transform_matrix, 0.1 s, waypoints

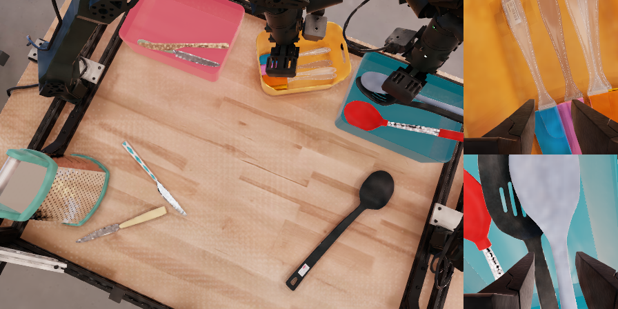R 292 -252 87, -7 -23 -97, 94 -34 1, 27. L 273 19 65, 15 -26 -95, -97 -25 -8, 24. Camera -102 6 700, 15 6 -99, 39 -92 0
right matrix: 0.331 0.941 -0.069 0.292 0.914 -0.338 -0.227 -0.252 -0.237 0.012 -0.972 0.087; gripper: 0.027
left matrix: 0.213 -0.966 0.145 0.273 -0.934 -0.245 -0.259 0.019 0.286 -0.081 -0.955 0.065; gripper: 0.024

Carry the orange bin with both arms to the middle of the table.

right matrix: 0.433 0.898 -0.080 0.294 0.886 -0.441 -0.143 -0.230 -0.164 -0.009 -0.986 0.093
left matrix: 0.023 -0.990 0.138 0.262 -0.969 -0.056 -0.239 0.028 0.245 -0.128 -0.961 0.072; gripper: 0.027
